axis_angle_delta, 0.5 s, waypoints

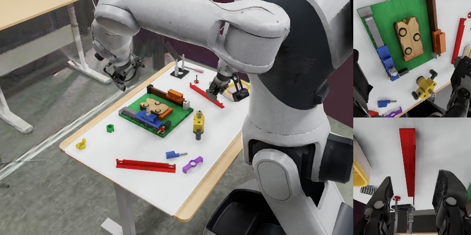R 290 -210 47, 25 -7 -97, 28 96 1, 55. L 513 65 206, 18 -49 -85, -24 -86 44, 108. Camera -219 846 883, 43 -64 -64, -83 -56 0

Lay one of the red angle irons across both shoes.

right position: 3.7 -1.0 -0.5; rotation: 0.23 0.97 0.03 0.4; gripper: 2.7
left position: 0.0 0.0 0.0; gripper: 10.9
